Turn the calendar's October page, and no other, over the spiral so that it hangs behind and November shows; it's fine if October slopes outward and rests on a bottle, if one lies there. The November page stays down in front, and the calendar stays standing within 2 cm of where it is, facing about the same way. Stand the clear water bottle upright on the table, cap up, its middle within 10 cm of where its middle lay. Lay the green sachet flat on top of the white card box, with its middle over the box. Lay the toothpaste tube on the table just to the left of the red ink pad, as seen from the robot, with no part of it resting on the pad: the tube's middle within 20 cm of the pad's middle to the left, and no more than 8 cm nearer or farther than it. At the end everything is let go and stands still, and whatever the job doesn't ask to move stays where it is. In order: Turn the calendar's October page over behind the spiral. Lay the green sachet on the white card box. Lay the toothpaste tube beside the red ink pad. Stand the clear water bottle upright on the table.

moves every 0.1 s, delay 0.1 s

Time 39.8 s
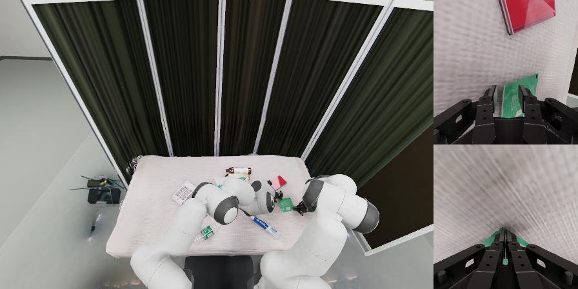C546 R635786387462588527443500418001e602639324 L611783400562577515576437516030e500672342

R500502501 L508503503
R500502501 L507503502
R500502501 L506503502
R500502501 L506503502
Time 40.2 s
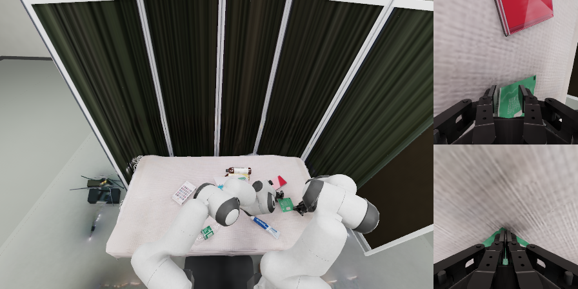C546 R635786387462588527443500418001e602639324 L612783401562577516575436516030e501673341

R500502501 L505503502
R500502501 L505503501
R500502501 L505503500
R500502501 L504503500
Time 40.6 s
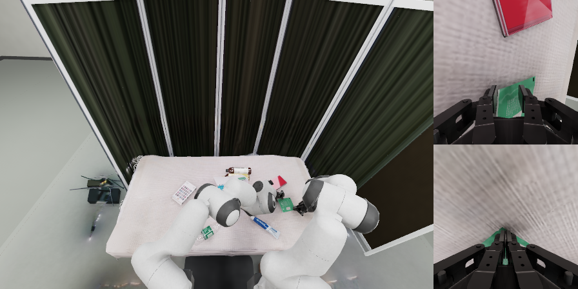C546 R635786387462588527443500418001e602639324 L613783401562577516575436516030e501674341

R500502501 L503502500
R500502501 L503502500
R500502501 L503502500
R500502501 L502502500
